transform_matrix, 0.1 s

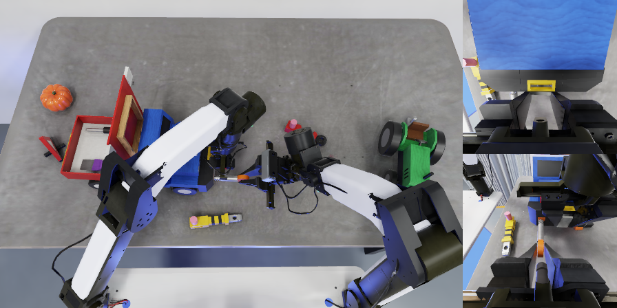R 284 -43 61, 4 83 -56, 100 -5 0, 13. L 340 12 66, 1 12 -99, 100 -6 1, 34. Camera 9 -5 835, 41 -1 -91, -1 -100 1
right matrix: 0.033 0.999 0.042 0.284 0.559 -0.053 0.827 -0.043 0.828 -0.004 -0.560 0.061; gripper: 0.013
left matrix: 0.054 0.998 0.013 0.340 0.991 -0.056 0.119 0.012 0.120 0.007 -0.993 0.066; gripper: 0.034

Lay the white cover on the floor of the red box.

right matrix: 0.036 0.999 0.042 0.284 0.561 -0.054 0.826 -0.042 0.827 -0.006 -0.562 0.060; gripper: 0.000
left matrix: 0.054 0.999 0.009 0.340 0.996 -0.054 0.074 0.000 0.074 0.005 -0.997 0.067; gripper: 0.000
